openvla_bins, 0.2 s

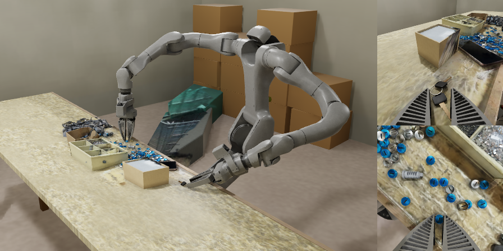R -318 68 2090, -1 96 29, -99 -6 16, 14. L 13 231 1640, -84 39 38, 26 -33 91, 37. Camera 797, 0 -94 -34

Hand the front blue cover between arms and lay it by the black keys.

128 128 128 128 128 126 18 128 128 128 128 128 128 80
